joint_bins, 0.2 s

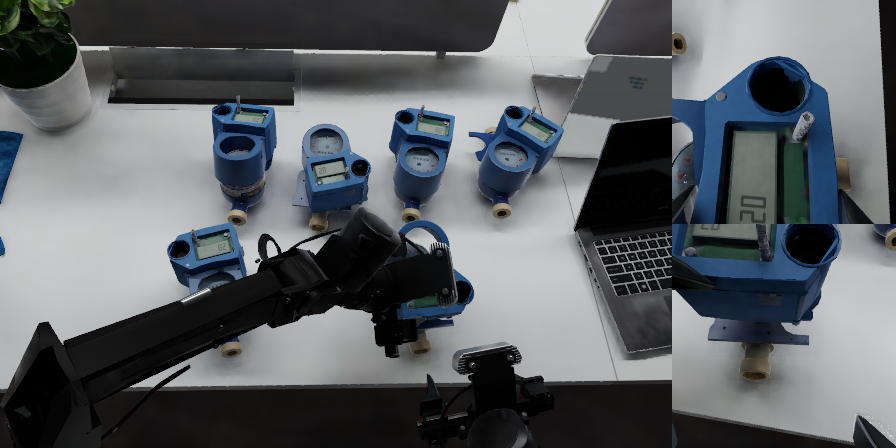R joints 55 31 24 -33 34 25, 202 -193 127, 79 19 -58, 23 -97 -1, 88. L joints -52 109 91 -26 10 33, 306 -129 156, 25 -67 -70, -97 -13 -23, 69. Camera -1 0 871, 50 -2 -87, 3 -100 4

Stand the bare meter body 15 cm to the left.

128 128 128 128 128 128 255 128 129 129 127 128 129 141
